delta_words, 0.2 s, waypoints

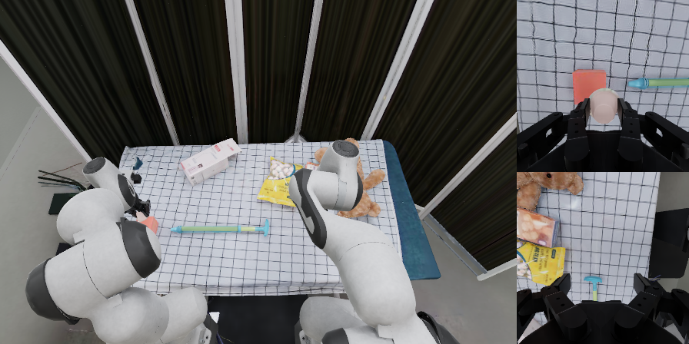R 191 922 471, -10 100 0, 1 0 -100, 84. L -457 1041 502, 9 100 0, 100 -9 1, 36. Camera 1211, 0 83 56, 100 0 0

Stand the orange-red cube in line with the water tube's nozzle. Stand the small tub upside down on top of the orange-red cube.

R right 13 up 3 near 5 tipright 4 close 1 L left 14 down 22 near 2 tipleft 4 close 36
